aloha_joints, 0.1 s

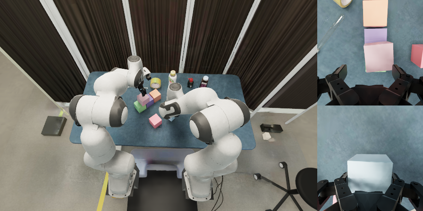R joints 6 2 18 -150 -1 153 20, 406 -72 105, 3 1 -100, -65 -76 -3, 66. L joints -10 6 0 -128 1 135 -3, 534 163 187, 2 1 -100, -78 -62 -2, 85. Camera -195 -17 1216, 51 3 -86, 4 -100 -2
[-0.166, 0.105, 0.004, -2.229, 0.009, 2.348, -0.054, 1.00, 0.099, 0.028, 0.311, -2.613, -0.016, 2.672, 0.345, 0.77]

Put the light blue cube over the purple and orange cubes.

[-0.148, 0.032, 0.018, -2.281, -0.001, 2.309, -0.019, 1.00, 0.097, 0.127, 0.294, -2.454, -0.063, 2.572, 0.396, 0.30]
